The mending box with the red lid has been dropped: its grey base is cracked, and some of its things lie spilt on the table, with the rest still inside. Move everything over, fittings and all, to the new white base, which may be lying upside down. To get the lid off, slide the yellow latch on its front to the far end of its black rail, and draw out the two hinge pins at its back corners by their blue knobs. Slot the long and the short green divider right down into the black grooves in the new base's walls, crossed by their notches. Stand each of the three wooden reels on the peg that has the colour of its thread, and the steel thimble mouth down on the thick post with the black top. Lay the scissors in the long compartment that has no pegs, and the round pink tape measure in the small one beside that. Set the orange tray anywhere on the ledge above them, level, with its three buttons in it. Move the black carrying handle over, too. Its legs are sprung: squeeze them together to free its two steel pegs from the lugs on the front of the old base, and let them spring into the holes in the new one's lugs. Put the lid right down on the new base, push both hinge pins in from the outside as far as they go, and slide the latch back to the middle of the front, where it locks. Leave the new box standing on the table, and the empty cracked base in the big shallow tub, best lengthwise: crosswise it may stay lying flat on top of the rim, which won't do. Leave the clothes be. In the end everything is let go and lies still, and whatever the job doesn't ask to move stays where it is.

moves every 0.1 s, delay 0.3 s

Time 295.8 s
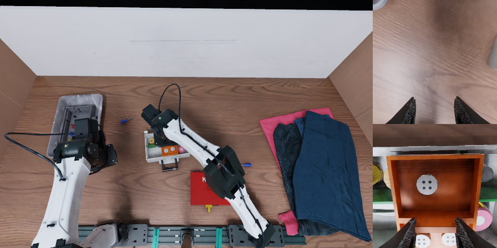C564 R485706329499599513599499514032 L433681298495598519595498532032

R501503499
R501503499
R501503499
R500503499
R500503499
R501503499
R501503499
R501503499
R501503498
R501502499
R501502498
R501502499499500499523
R501502499499500499523
R500500500500500499513
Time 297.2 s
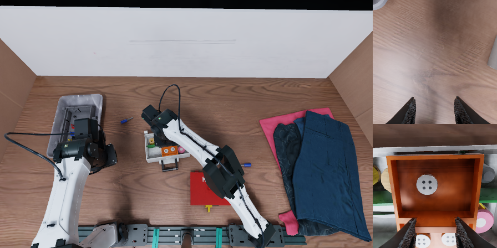C564 R485706329499599513599499513032 L433681298495598519595498532032

hold
hold
hold
R498491501502499501500 L507501500506503501500
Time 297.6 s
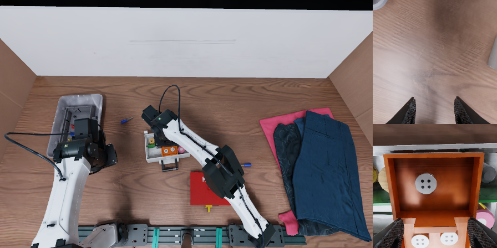C564 R485706329499599513599499513053 L433681298495598519595498532032

R497483502503499503500 L514502501512507502500
R497475502504499504500 L520504498516511503500
R497468502505500505500 L522505495516512503500
R505460494505500505500 L521506495515512503500
R512453486505501505500 L521507496515512504500
R521453478507502506500 L518508496513511503500
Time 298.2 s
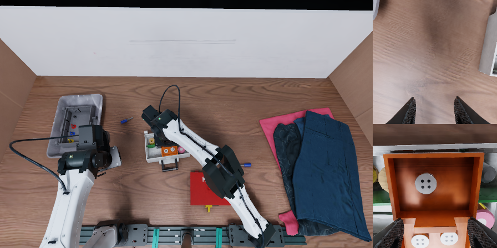C564 R485706329499599513599499513053 L437681300495594534597496525032

R525459474508503506500 L514508495511509503500
R528468472508503506500 L512508496510508504500
R520475480507502505500 L508507496506505503500
R521479480507502504500 L507507497506505504500
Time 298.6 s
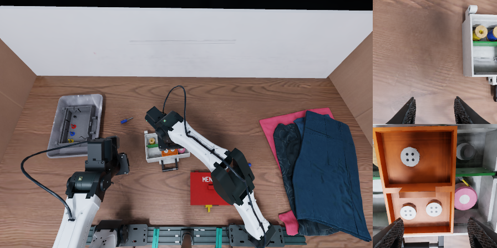C564 R491700323498599514599500512053 L444682299499586552599494511032

R524481479507503504500 L508507498508505504500
R530481473507503504500 L510507497510507504500
R521479482508502504500 L506507497507505503500
R522480482508502504500 L506507497507505504500
